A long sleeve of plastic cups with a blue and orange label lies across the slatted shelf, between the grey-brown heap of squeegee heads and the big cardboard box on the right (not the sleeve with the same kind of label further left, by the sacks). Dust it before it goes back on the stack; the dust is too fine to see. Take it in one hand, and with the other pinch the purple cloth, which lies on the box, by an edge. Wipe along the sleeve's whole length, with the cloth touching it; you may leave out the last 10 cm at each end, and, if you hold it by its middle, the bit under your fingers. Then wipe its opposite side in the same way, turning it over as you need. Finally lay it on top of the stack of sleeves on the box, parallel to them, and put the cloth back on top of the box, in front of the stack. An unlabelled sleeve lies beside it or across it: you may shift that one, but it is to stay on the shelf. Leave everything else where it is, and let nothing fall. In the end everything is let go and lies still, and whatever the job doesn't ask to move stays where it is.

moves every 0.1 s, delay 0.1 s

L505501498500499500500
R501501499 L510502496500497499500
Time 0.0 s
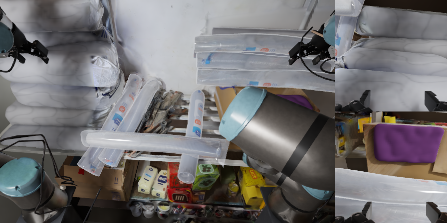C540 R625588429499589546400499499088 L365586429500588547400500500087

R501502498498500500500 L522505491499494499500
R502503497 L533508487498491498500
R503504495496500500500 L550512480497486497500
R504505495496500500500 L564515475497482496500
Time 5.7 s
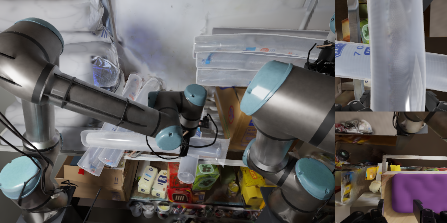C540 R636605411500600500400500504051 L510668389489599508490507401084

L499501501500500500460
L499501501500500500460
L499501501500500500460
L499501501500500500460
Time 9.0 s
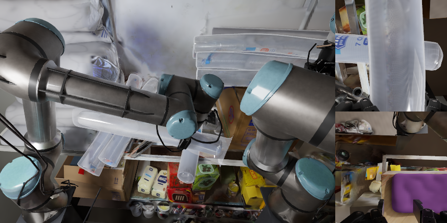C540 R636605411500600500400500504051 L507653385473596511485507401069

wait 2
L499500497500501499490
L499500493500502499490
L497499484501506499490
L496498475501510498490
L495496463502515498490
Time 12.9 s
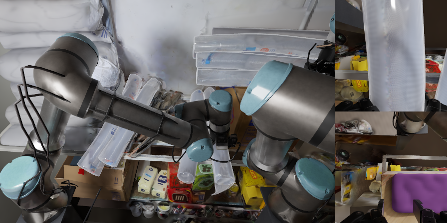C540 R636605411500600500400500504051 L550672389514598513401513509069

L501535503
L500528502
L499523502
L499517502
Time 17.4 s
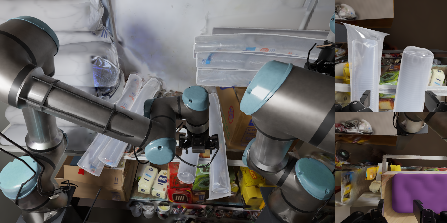C540 R636605411500600500400500504051 L524658374514598513401513511087

L451519479503504476500
L460521484503505474500
L470518489503504477500
L478515492502503481500
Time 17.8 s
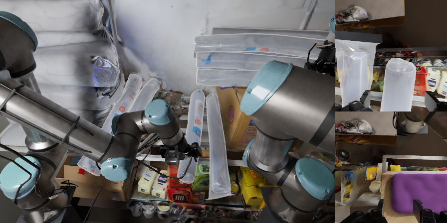C540 R636605411500600500400500504051 L510663367535593515407532515087

L485510495502502488500
L491506497501501493500
L495504499501501496500
L497502499
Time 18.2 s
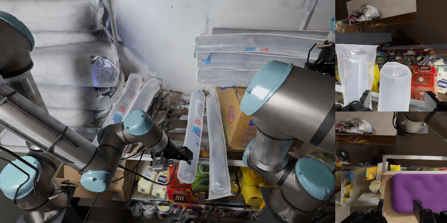C540 R636605411500600500400500504051 L507665366544588516411541517087

L498502500
L499501499
hold
hold
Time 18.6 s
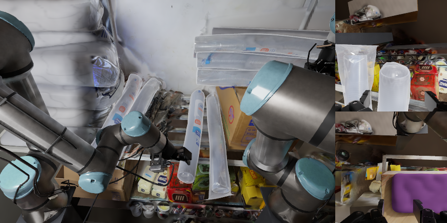C540 R636605411500600500400500504051 L507665366545588516411542518087

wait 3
R500504500 L503505502
R500507500 L506510503
R500517500499500500500 L513522505
R499525500 L519532507
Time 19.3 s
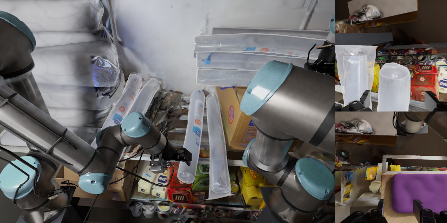C540 R636605411500600500400500504051 L507666366545588516411542518087

R499532500 L524541508
R499537500 L526547509
R499536500 L526547509
R500533500 L524546509
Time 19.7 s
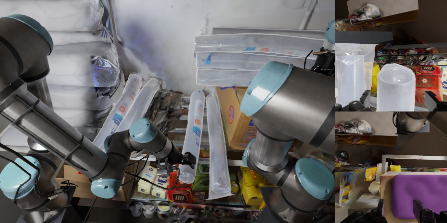C540 R636612411500600499400500504051 L512675368545588516411542518087

R500528500 L521540508
R500523500 L517534506
R500518500 L513526505
R500513500 L509519504
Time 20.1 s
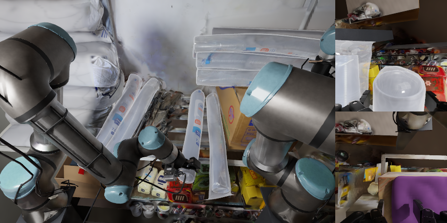C540 R636619411500600499400500504051 L518684370545588516411542518087

R500509500500501500460 L506512503500500500460
R500505500500501500460 L503508502500500501460
R500503499500501500460 L501504501500500501460
R499502499 L501503501
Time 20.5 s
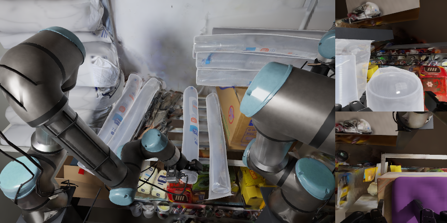C540 R636621412500600499400500504043 L520688370545588516411542518080

R499502499500500500460 L499503501500500501460
R499502499500500501472 L499502501500500500460
R499502499499500501487 L499502501500500500460
R499502500500500501488 L499501501500500500460
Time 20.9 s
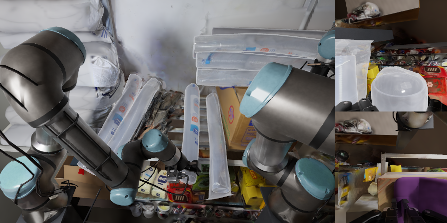C540 R636621411500600500400500504011 L520688370545588516411542518071

R499501500500500500491
R500501500500500500491
R500501500500500500491
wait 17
R499495500 L499500501
R497491500 L499499501
R494479500 L498495500
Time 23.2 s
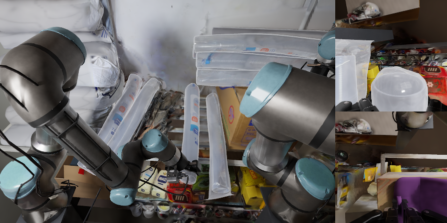C540 R636622411500600499400500504010 L520688370545588516411542518071

R491468501 L497492499
R487452501 L497487498501499500490
R482439500 L496483497502499499490
R476428499 L496479496503499499490
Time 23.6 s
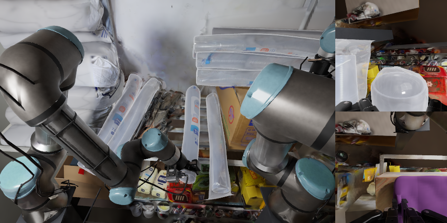C540 R634616411500600499400500504010 L519687370545588516411542518071

R471420497 L496475496504499499490
R463417494 L494472494504499499490
R457417492 L493470493504498499490
R447426488 L492468491503497499490
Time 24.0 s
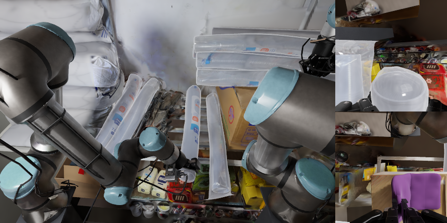C540 R628598411500600499400500504010 L518681369545587519411542519071

R439435485 L490468490502496499490
R428451481 L488467487502495499490
R420464478 L487467485501494500490
R412478475 L485466483501493500490
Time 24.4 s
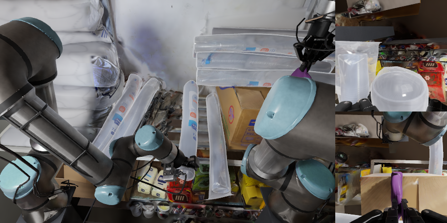C540 R614582408500600499400500504010 L516674367545587522411542517071

R407488473 L484466482500492500490
R403495471 L484465482500492500490
R402499470 L484464482500492500490
R402503469 L485463482500492500490
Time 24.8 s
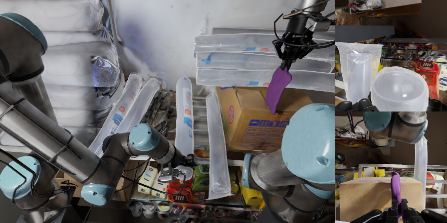C540 R589579401500600499400500504010 L512665362543587526410542511071

R402507468499500500491 L486462483500493500490
R405515466496501500491 L488460484500494499490
R408522464494501500491 L489460485500496499490
R412531461491502499491 L490459486500497499490
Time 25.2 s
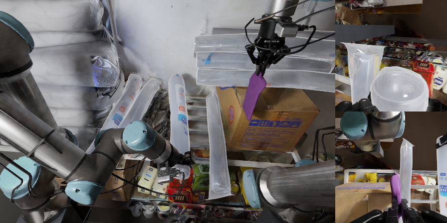C540 R568580394500600498400500505010 L509657358541587528409541506071

R415539459489503499491 L491459487
R420544458488504499491 L492462488
R424548457487504499491 L492464489500498500490
R433545461487504499491 L494470491
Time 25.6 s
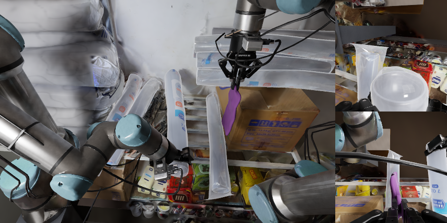C540 R548589385500599490400501507010 L507648355541586529409542504071

R441542464488503499491 L495474492
R455533472491502499491 L496480494
R465525478493502499491 L497484495
R478516486495501500491 L498489497
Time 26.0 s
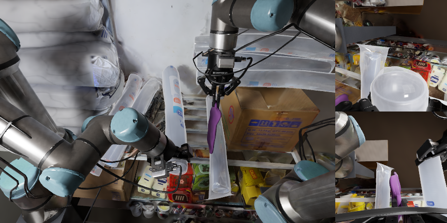C540 R534599376500598480400502509010 L505642353540587529409541503071

R487509491 L499493498
R493505495 L500495499
R496502498 L500497499
R498501499 L500498500
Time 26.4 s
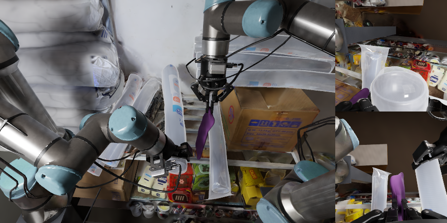C540 R530602373500597477401503510010 L505640353540587529409541503071

hold
hold
hold
hold
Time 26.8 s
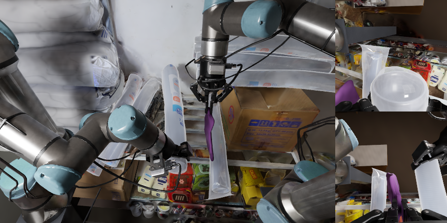C540 R529602373500597476401503510010 L505639353541587529409542503071

hold
hold
hold
hold
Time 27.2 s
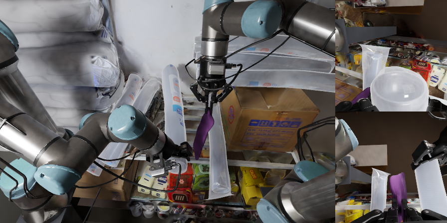C540 R529602373500597476401503510010 L505639352541586529409542503071

hold
hold
hold
hold
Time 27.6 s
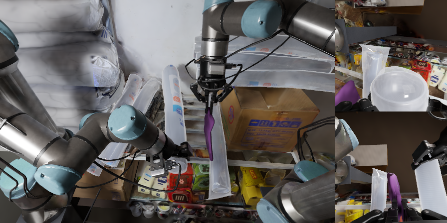C540 R529602373500597476401503510010 L505639353541586529409542503071

hold
hold
hold
hold
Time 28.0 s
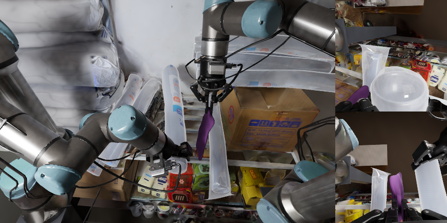C540 R529602373500597476401503510010 L505640353541586529409542503071

hold
hold
hold
hold
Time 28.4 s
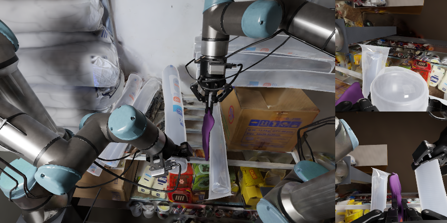C540 R529602373500597476401503510010 L505640353541586529409542503071

hold
hold
hold
hold
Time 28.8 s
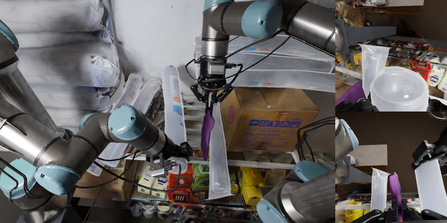C540 R529602373500597476401503510010 L505640353541587529409542503071

hold
hold
hold
hold
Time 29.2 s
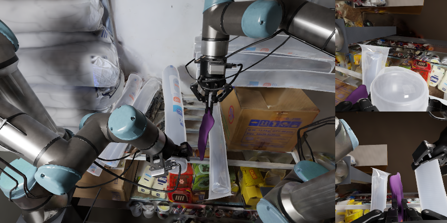C540 R529602373500597476401503510010 L505640353541587529409542503071

hold
hold
hold
hold
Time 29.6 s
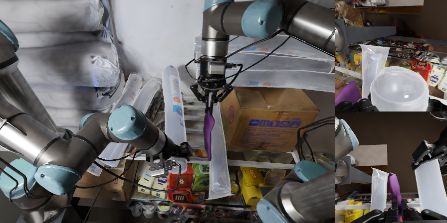C540 R529602373500597476401503510010 L505640353541587529409542503070

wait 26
R496500500
R491500500500501499491
R479501499500502499491
R469501498500503499491
R456502498500504499491 L500500500499500500490
R447502498500505499491 L501500499
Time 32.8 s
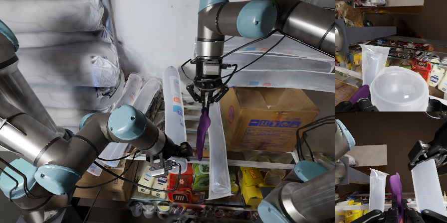C540 R524603373501597476401504512010 L505640353541587529409542503070

R447502503501504499491
R449502508502504499491 L500500499499501500490
R460501521505501500491
R471500533508498500491
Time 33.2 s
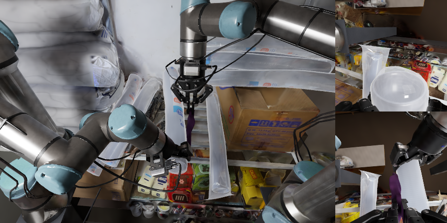C540 R513603373501597477401504515010 L505639352541587528409542503070

R482499549511493501491
R491499560513489502491
R496499570514486502491
R499499577515485502491
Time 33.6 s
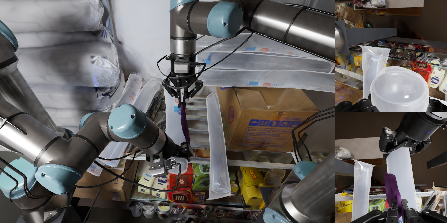C540 R507603383501599485401502511010 L505639352541587528409542504070

R500499581515487501491
R500499583515489501491
R500500583515492500491
R499501584514495500491
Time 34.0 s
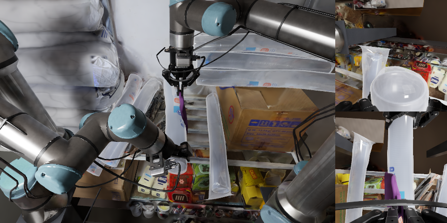C540 R507603405500600499400500499009 L505640352541587528409542504070

R499501584514497500491
R499502584513499500491
R499502584513500500491
R499502584513500500491
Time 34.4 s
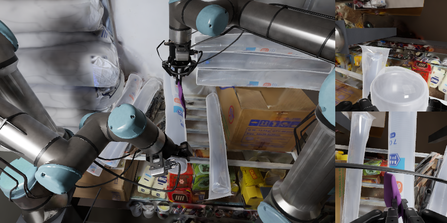C540 R506603424500599510400500496009 L505639352541587528409542503070

R499502584513500500491
R499502584513500500491
R499502584513500500491
R499502583513500500491
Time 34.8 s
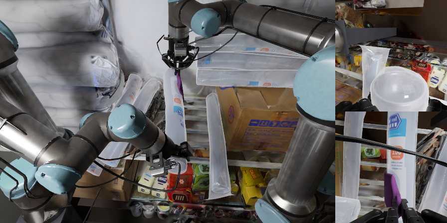C540 R505604442499598519400500496009 L505640352541587528409542503070

R499496579512500500491
R499490574512500500491
R498472560510500500491
R498457548508500500491 L499500500499500501490
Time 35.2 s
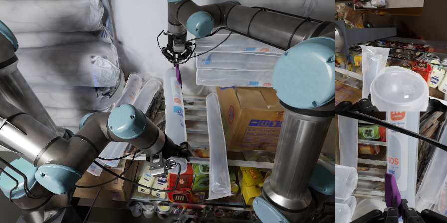C540 R504603461499596529400500496009 L505640352541587528409542504070

R495438532505500500491 L494500501500501505490
R493424519 L490500501500501509490
R480425511501503500491 L482500502501502516490
R469430507500505500491 L476499502501503521490
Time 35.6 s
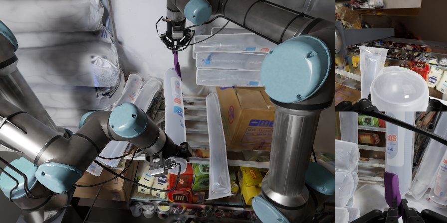C540 R503590470499594534400500497009 L504640352538588528408539504070

R448449506500508500491 L471499503502504526490
R433465507500511500491 L467498503502505529490
R428490509500511500491 L465498503502505530490
R428510510501511500491 L464498503502505531490
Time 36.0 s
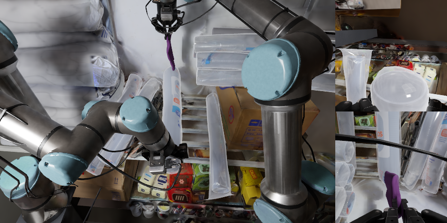C540 R492576472501594534400500502009 L498639353521594528402520507070

R443537510501509500491 L463497503502505531490
R457558510501507500491 L463497503502505532490
R476572509501505500491 L463497504502505532490
R491580509501503500491 L464497504502505532490
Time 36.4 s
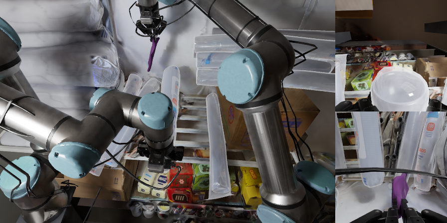C540 R478582474504594535401500510009 L489639353497596529401494512070

R510573506 L466497503502505530490
R525560503 L469497503502505527490
R538541496 L475498502501504522490
R547526490 L481498502501503517490
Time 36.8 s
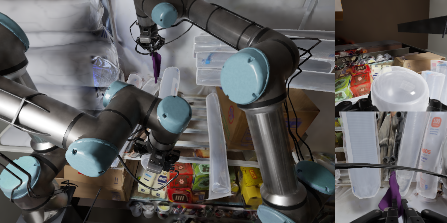C540 R478600476504593535401500512009 L481638353475592530406469516070

R542513477498500500491 L487499502501502511490
R536506465496500500491 L492499501500501507490
R522501450493500501491 L496500501500500504490
R510499438491500501491 L498500501
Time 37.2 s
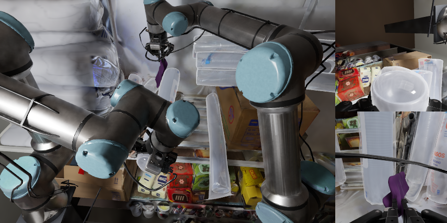C540 R488604472504594534401500512009 L477638354465588531411459518070

R501498429489500502491
R495498422488500502491
R492498419488500502491
R491498417487500502491
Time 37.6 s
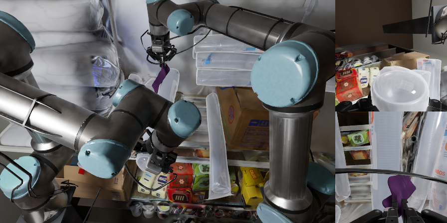C540 R489604454503597525401500512009 L477638354464588531411457517070

R490498417487500502491
R490497417487500502491
R490497416487500501491
R490497416487500501491
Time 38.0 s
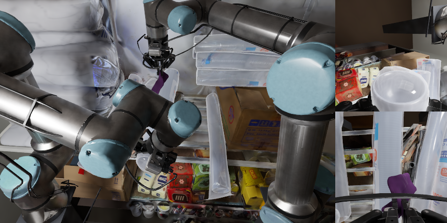C540 R487604437502599516401500512009 L477638354464588531411457517070

R490497416487500501491
R490497416487500502491
R489498417487499502491
R489498417486499502491
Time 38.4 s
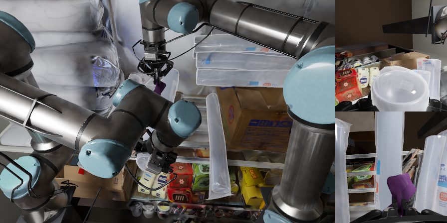C540 R484603417501600505401500512009 L477638354464588531411457517070

R488499417485498502491
R488500417484497502491
R487501418484496502491
R487501419484496503491
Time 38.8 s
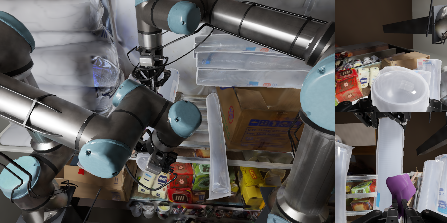C540 R482603397499600493401500511009 L477638354464588531411457517070

R488501427486496502491
R490501435487497502491
R493501450490498502491
R495501462492499501491
